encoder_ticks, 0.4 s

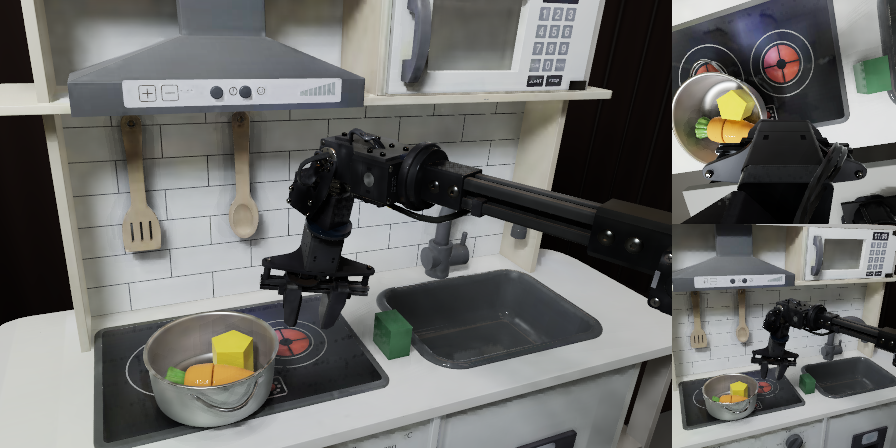R joints 21 -1 2 -1 77 37, 306 114 84, 21 7 -98, -26 -96 -13, 22. Camera -101 287 351, 83 -40 -38, -42 -91 4
2286,2035,2066,2041,2922,2466,22

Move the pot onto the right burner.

2315,2056,2051,2053,2923,2505,22
